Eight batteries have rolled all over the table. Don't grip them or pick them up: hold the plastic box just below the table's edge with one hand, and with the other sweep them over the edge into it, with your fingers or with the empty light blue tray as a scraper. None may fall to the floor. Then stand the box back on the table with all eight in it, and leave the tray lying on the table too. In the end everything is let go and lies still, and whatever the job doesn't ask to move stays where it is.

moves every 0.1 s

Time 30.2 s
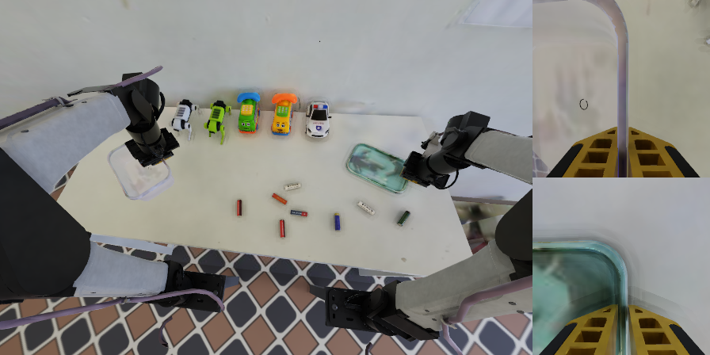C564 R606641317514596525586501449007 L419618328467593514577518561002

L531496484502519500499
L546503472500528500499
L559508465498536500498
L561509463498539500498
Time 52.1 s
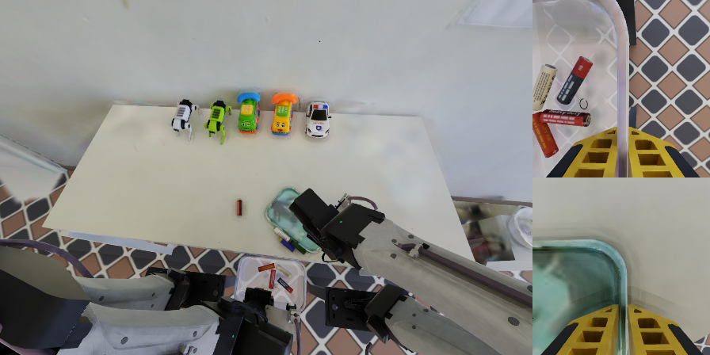C564 R539641273521595522580497440006 L499655235532594512486517403002

R472495502501473501495
R474495500501475501495
R475495498501476501495
R476496495500477501495
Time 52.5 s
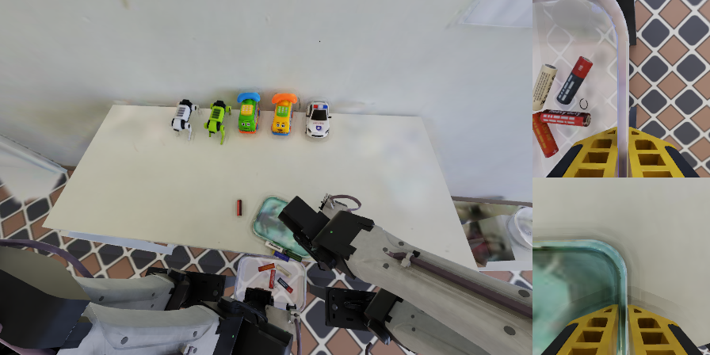C564 R534641273515595526591497458006 L499655235532594512486517403002

R476496494500477501495
R477497492500477501495
R478497491500477501495
R482497488500482501495
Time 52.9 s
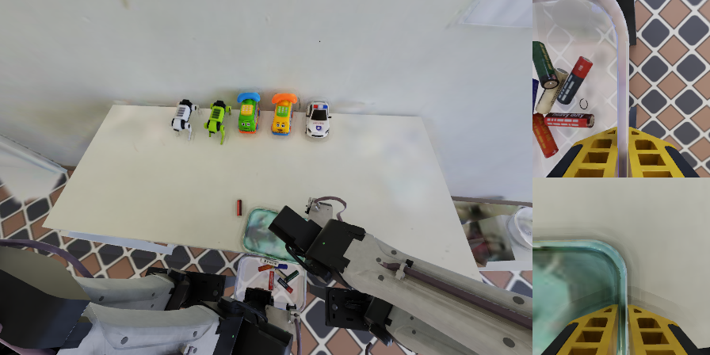C564 R528641272509595529597497478006 L499655235532594512486517403002

R487498485500486501495
R491498486500491501495
R495498488500495501495
R497497492500497501495
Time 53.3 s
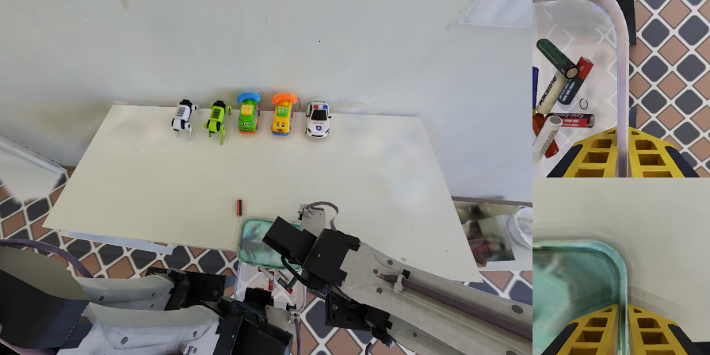C564 R525641269506595530599497488006 L499655235532594512486517403002

R499497494
R499497495
R499498496
R499498496
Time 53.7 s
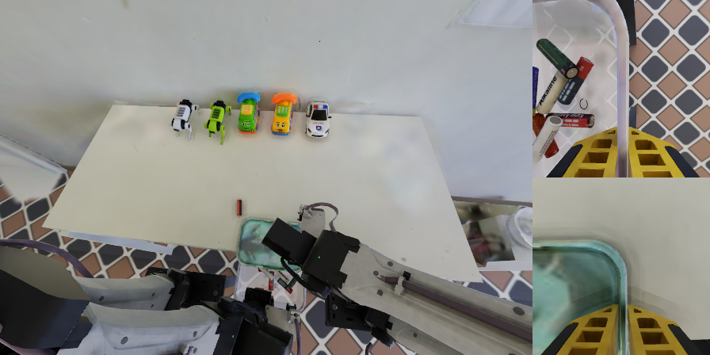C564 R525641268506595530599497488006 L499655235532594512486517403002

R500498496
R500498496
R500498496
R499497496
R499497496
R499498497
R500499498
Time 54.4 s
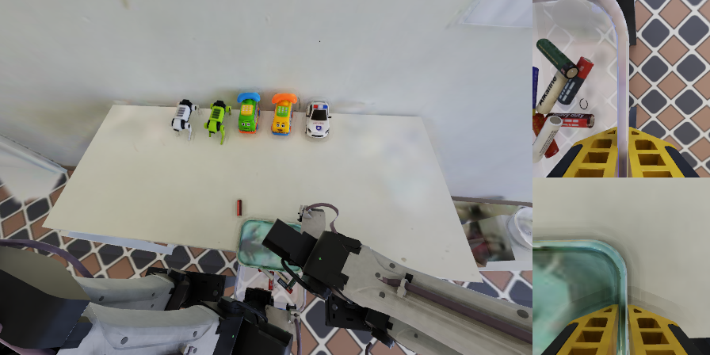C564 R525640268506595530599498489006 L499655235532594512486517403002

R500499498
R500499498
R499498498
R499498498
R499499498
R499499498
R499499498
R499499498
R499499498
R499499498
R500499498
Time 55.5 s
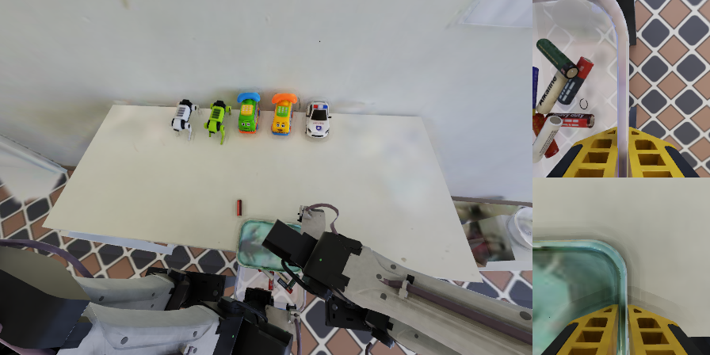C564 R525640268505595530599498489006 L499655235532594512486517403002

hold
hold
hold
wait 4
R499491502
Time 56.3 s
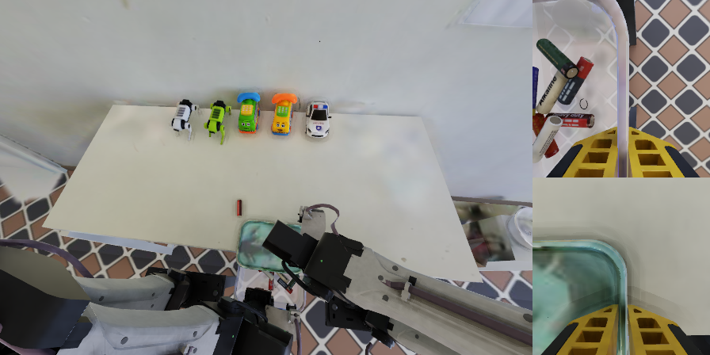C564 R525640267505595530599498490006 L499655235532594512486517403002

R498482503
R487464518501497502495
R473448534502495504495
R458457557503487505495
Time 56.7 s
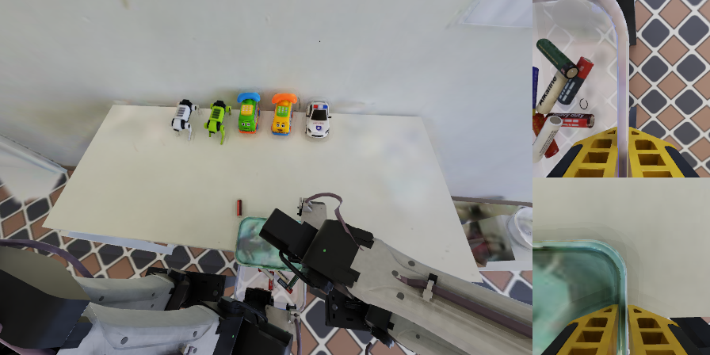C564 R525632269507596528599495491006 L499655235532594512486517403002

R453477569502481503495
R453496574500475500495
R453500574500472499495
R451499576500471500495
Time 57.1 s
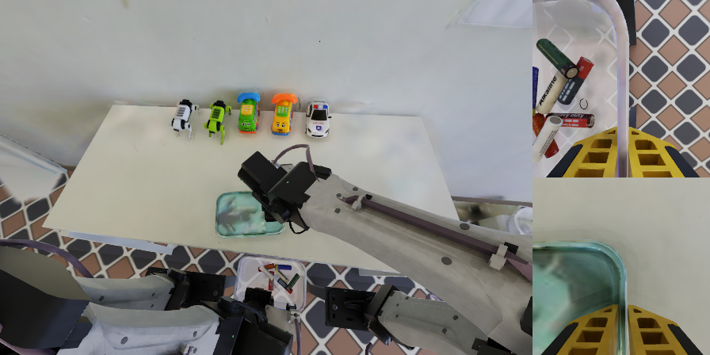C564 R509628295499596529599497511006 L499655235532594512486517403002

R450498578501470501495
R450499579501470502495
R451499579501470502495
R456506571500473501495
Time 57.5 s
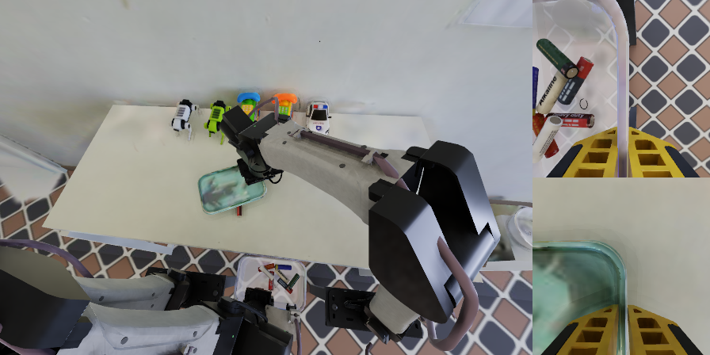C564 R493629320491596527593498537006 L499655235532594512486517403002

R461513565501475501495
R474524543500482501495
R486530526500488501495
R494524514500493502495
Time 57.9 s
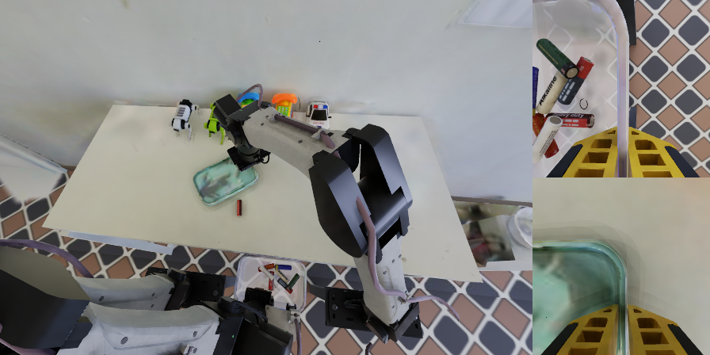C564 R486635332488596525586497551006 L499655235532594512486517403002

R496516511500496502495
R500512508
R501515507
R502516507
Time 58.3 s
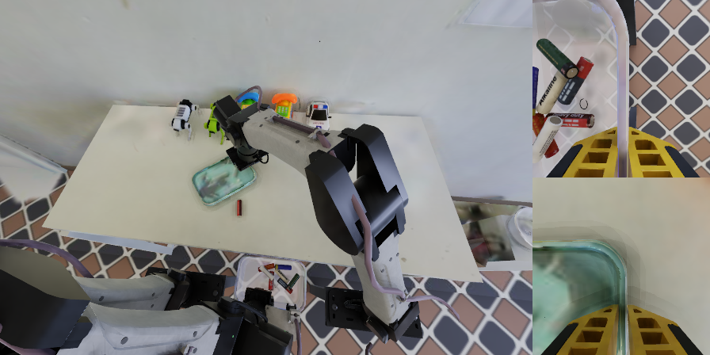C564 R484637334486595526584498554006 L499655235532594512486517403002

R502517506
R503516505
R504515504
R504515504
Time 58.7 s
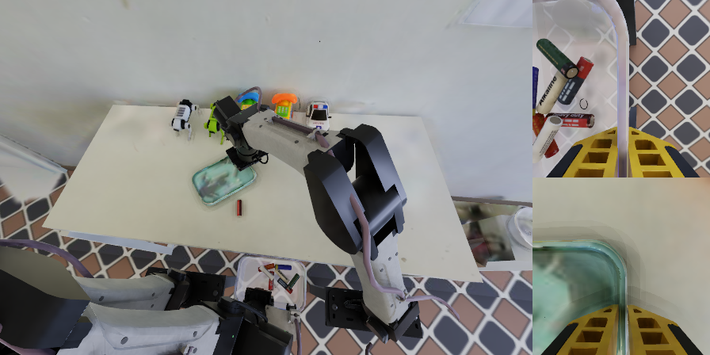C564 R484637334485595526584498554006 L499655235532594512486517403002

R504515504
R504515504
R504515504
R504514504
R504514504
R504514504
R504514504
R504514504
R504512503
R501506502
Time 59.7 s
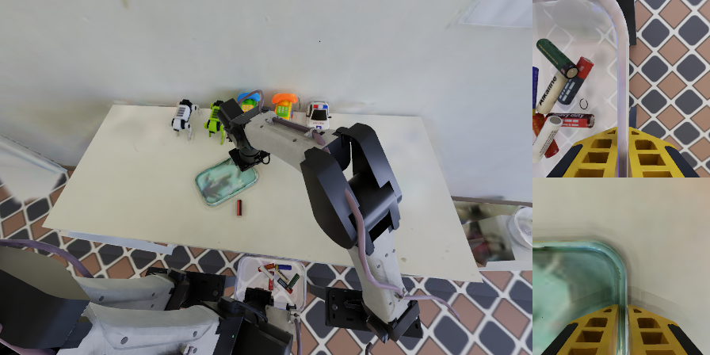C564 R485641335486596525584499554006 L499655235532594512486517403002

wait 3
R501499498
R502496496
R505495491
R508494486
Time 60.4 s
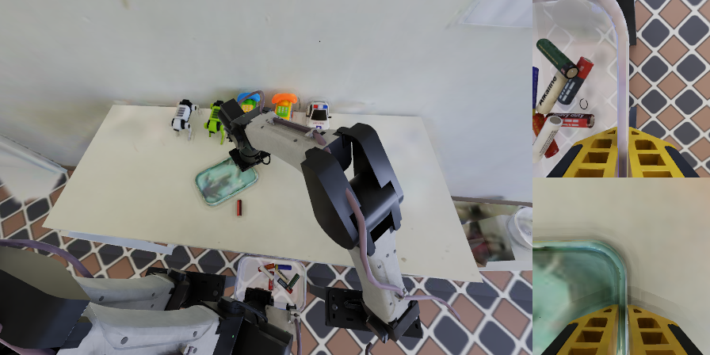C564 R485641335485596525584499554006 L499655235532594512486517403002

R514494478
R517495472
R520496466
R522497462
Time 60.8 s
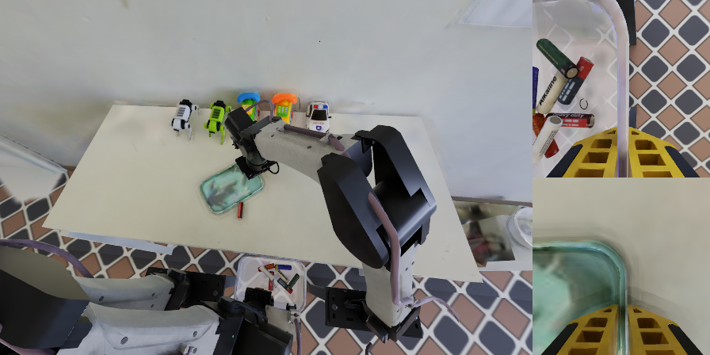C564 R491641327485595525584499554006 L499655235532594512486517403002

R524497458
R525498456
R525498455
R524498454
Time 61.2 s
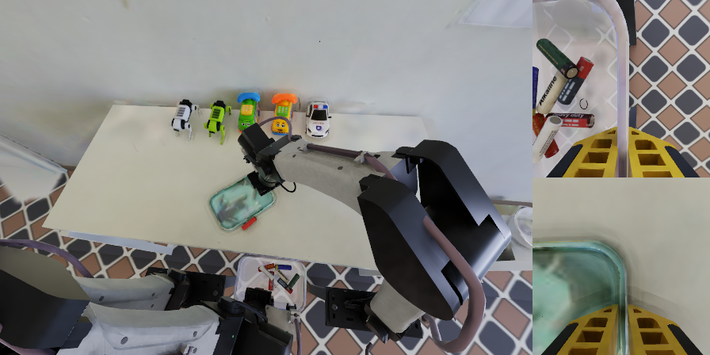C564 R500641315485596525584499554006 L499655235532594512486517403002

R522498457
R521498460
R518498464
R517498466
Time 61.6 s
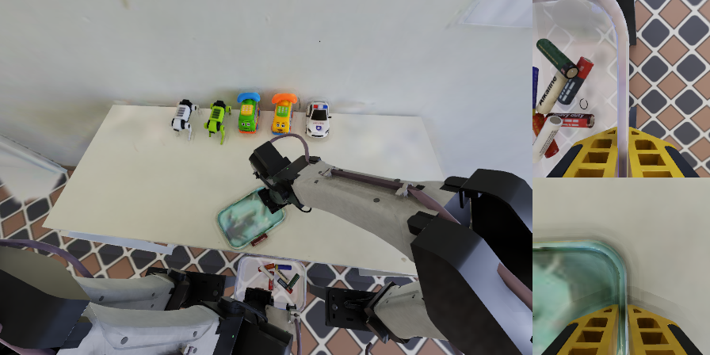C564 R506641304485596525584500554005 L499655235532594512486517403002

R514498472
R512498477
R515498480501506500495
R519498481501511500495
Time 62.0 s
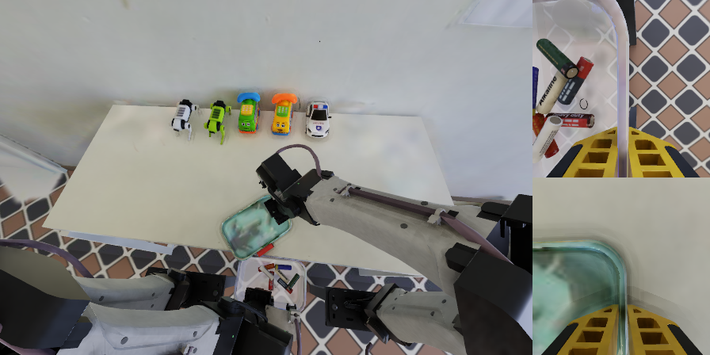C564 R510641298484596524584500554005 L499655235532594512486517403002

R525498479501518499495
R529498479501523499495
R531498477501527498495
R532498476501529498495
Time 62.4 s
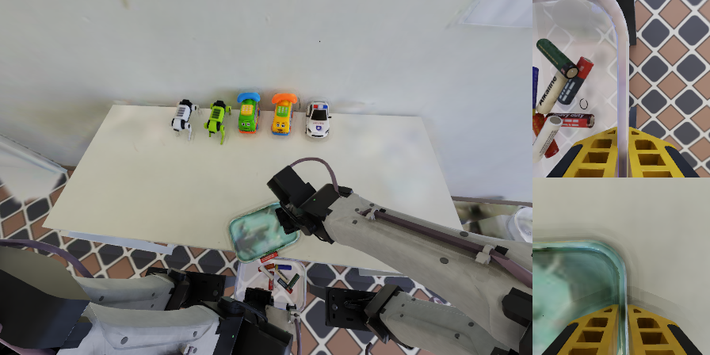C564 R518641289489596526594501535005 L499655235532594512486517403002

R530498475502530498495
R529499474503530498496
R528499473503530498496
R527499473503531498496
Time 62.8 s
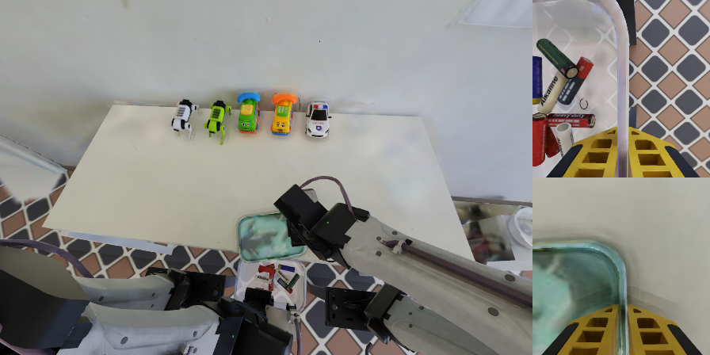C564 R525641279497596527600501509005 L499655235532594512486517403002

R520499476503525498496
R514499479504518498496
R509499481504512498496
R507498481503508498496
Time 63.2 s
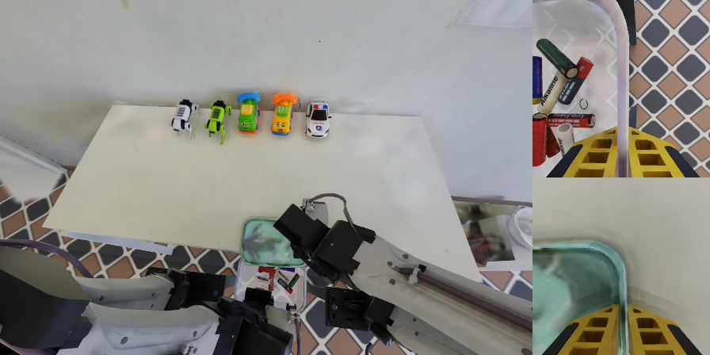C564 R527641271502596528600500494005 L499655235532594512486517403002

R506498485503505498496
R506499489503504499496
R506498495504503499496
R506498497503503498496
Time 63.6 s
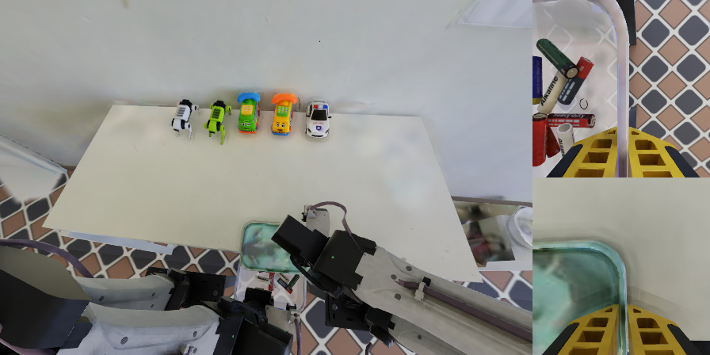C564 R527641268502596528600500491005 L499655235532594512486517403002

R506498499503502498496
R505498500503502498496
R505498500503501498496
R505498500503501498496
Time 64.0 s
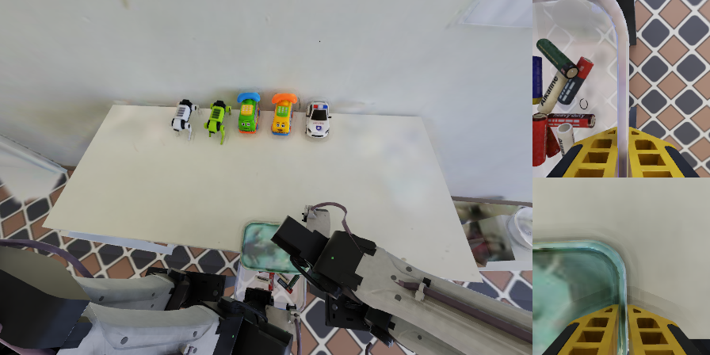C564 R527641267503596528600500490005 L499655235532594512486517403002

R505498500503501498496
R505498500503501498496
R505498499503501498496
R505498499503501498496
R505498500503501498496
R505498500503501498496
R506498500502501498496
R506499500502501498496
R505498500503501498496
R505498500503501498496
R506499500502501498496
R506499500502501498496
R506499500502501498496
R506498500502501498496
R506499499502500498496
R505499500503500498496
R505498500503501498496
R506499499502501498496
R506499500502501498496
R510494506502501498496
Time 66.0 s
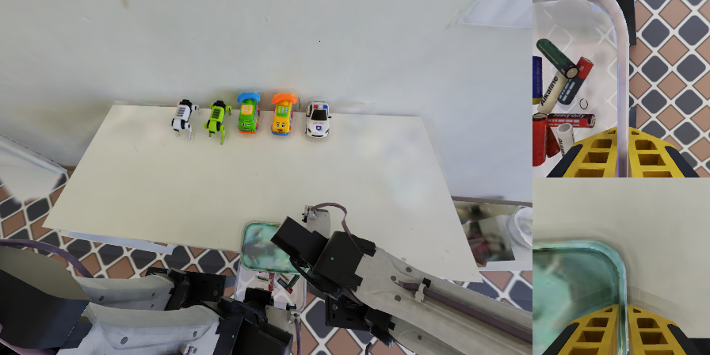C564 R527641267503596528600500490005 L499655235532594512486517403002

R514490512502501498496
R521485524503500499496 L502498496
R525481533504498499496 L505496492500500499499
R530482539504496500496 L508492488
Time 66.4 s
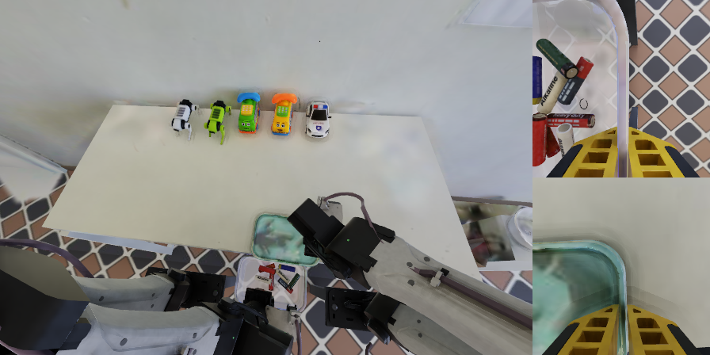C564 R536639273507596525599497484005 L500654235532594514485519403002

R531484542504493500496 L511489484499499498499
R531486544505492501496 L509474483496498498499
R531487546505490501496 L505460484495498499498
R533489545504490500496 L505447486493498498499
